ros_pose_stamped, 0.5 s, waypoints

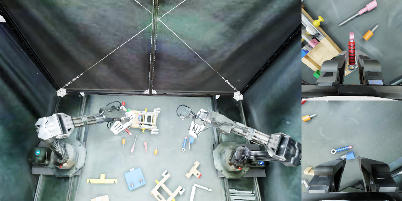R 138 -222 184, 11 17 -98, 86 -51 1, 22. L 154 141 85, -1 0 -100, -73 69 0, 13. Camera -215 28 1236, 44 -2 -90, 1 -100 3
right_pose: {position: {x: 0.1376, y: -0.2222, z: 0.1838}, orientation: {x: -0.863, y: -0.495, z: -0.091, w: 0.049}}
right_gripper: {position: 0.0217}
left_pose: {position: {x: 0.1536, y: 0.1409, z: 0.0848}, orientation: {x: 0.396, y: -0.918, z: -0.001, w: 0.003}}
left_gripper: {position: 0.0132}

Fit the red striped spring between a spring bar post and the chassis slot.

right_pose: {position: {x: 0.1375, y: -0.2225, z: 0.1837}, orientation: {x: -0.863, y: -0.495, z: -0.091, w: 0.050}}
right_gripper: {position: 0.0220}
left_pose: {position: {x: 0.2419, y: 0.1047, z: 0.1082}, orientation: {x: 0.640, y: -0.768, z: -0.001, w: 0.002}}
left_gripper: {position: 0.0006}
